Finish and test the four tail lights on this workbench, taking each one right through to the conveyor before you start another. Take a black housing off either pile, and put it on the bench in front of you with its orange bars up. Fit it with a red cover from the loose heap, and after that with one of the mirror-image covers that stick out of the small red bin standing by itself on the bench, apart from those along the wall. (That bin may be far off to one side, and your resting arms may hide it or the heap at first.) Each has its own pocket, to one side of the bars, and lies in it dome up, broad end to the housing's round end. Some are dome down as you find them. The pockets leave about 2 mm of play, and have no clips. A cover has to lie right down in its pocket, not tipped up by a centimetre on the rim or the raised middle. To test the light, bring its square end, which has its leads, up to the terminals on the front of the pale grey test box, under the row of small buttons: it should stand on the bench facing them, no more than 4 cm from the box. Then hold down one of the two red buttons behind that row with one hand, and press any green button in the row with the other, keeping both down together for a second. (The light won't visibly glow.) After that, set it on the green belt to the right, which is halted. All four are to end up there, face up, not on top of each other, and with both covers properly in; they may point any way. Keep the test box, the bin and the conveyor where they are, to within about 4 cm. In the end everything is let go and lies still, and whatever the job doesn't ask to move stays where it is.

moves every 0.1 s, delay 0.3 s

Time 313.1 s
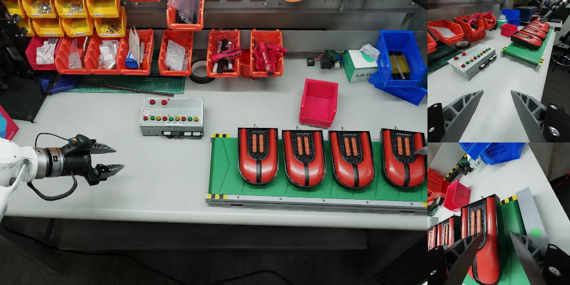C556 R632722380463574556583554483049e603652289 L426713380568561539550500413049e376658271

R502488496
R505476491
R508468491
R509469490
R510469490
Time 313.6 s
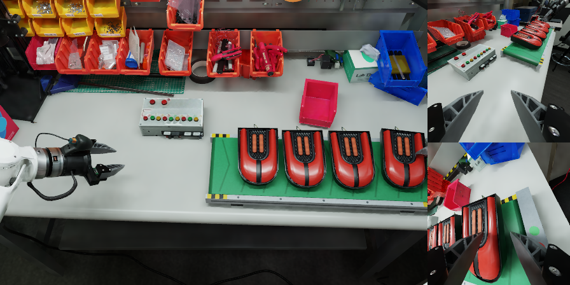C556 R633719379463575555583553483050e603651288 L426713380568561539550500413049e376658271

R509469490
R509469491
R509468491
R507481495
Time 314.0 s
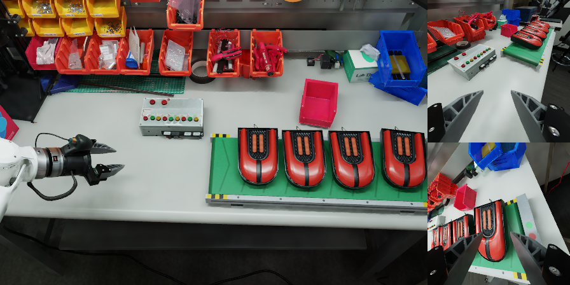C556 R635708374463575555583554483050e603647286 L426713380568561539550500413049e376658271

R504494499
R501500499
hold
hold
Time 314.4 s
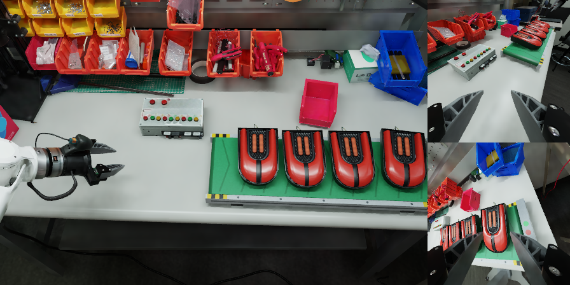C556 R638698372463575555583554483050e603646286 L426713380568561539550500413049e376658271

hold
hold
hold
hold
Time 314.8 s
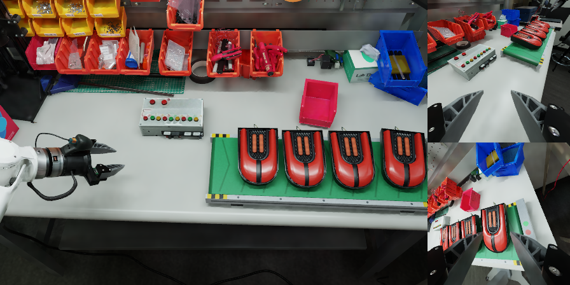C556 R638698372463575555583553483050e603645285 L426713380568561539550500413050e376658271

hold
hold
hold
hold
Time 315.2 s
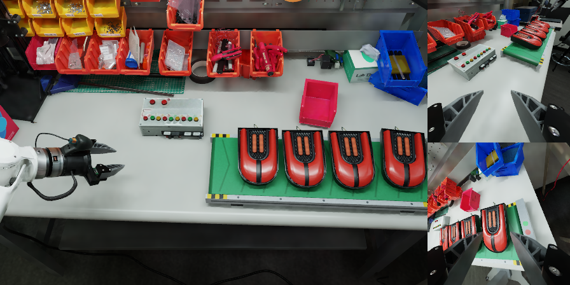C556 R638698372463575555583553483050e603645285 L426713380568561539550500413050e376658271

hold
hold
hold
hold
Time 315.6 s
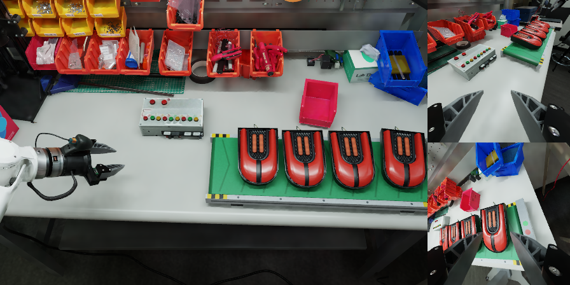C556 R638698372463575555583553483050e603645285 L426713380568561539550500413050e376658271

done
